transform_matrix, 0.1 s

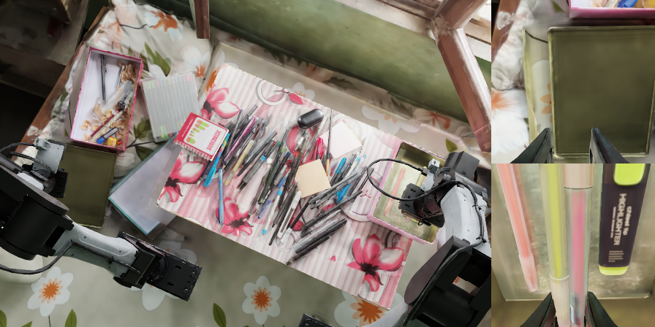R 360 -277 59, -6 1 -100, -5 -100 -1, 21. L 94 578 20, 26 30 -92, 24 -94 -24, 27. Camera 111 49 1126, 18 8 -98, 40 -92 0
right matrix: 0.997 -0.051 -0.060 0.360 -0.050 -0.999 0.014 -0.277 -0.060 -0.011 -0.998 0.059; gripper: 0.021
left matrix: 0.935 0.238 0.262 0.094 0.155 -0.941 0.301 0.578 0.318 -0.241 -0.917 0.020; gripper: 0.027

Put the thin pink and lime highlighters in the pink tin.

right matrix: 0.999 -0.032 -0.021 0.370 -0.032 -0.999 0.004 -0.274 -0.021 -0.003 -1.000 0.031; gripper: 0.000
left matrix: 0.935 0.237 0.262 0.094 0.154 -0.941 0.300 0.578 0.318 -0.241 -0.917 0.020; gripper: 0.028
